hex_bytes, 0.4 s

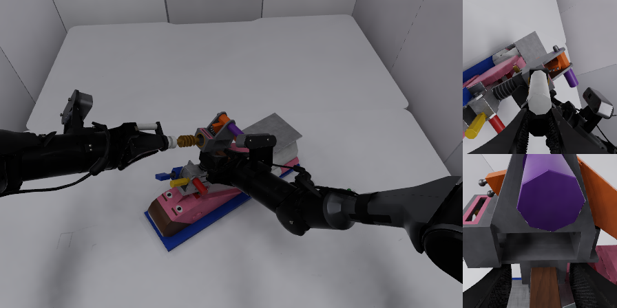R -35 509 416, -69 21 70, 69 48 53, 45. L -133 409 358, 70 47 54, 62 -77 -14, 15. Camera 688, 0 77 64, 100 0 0

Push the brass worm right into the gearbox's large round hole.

7FC7F98028117F57F8FFF800800800800800800FFF
